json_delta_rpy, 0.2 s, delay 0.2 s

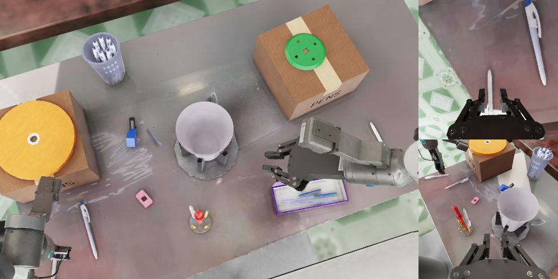R 260 -109 270, 42 71 -57, 86 -51 0, 17. L 258 352 45, 0 14 -99, -36 -92 -13, 22. Camera 117 51 1045, 27 -9 -96, -32 -95 0

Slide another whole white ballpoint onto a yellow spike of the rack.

{"right": {"grip": 0.25}, "left": {"position": {"x": -0.6, "y": 2.8, "z": -0.5}, "rotation": {"roll": 0.7, "pitch": 0.2, "yaw": 0.7}, "grip": 0.32}}
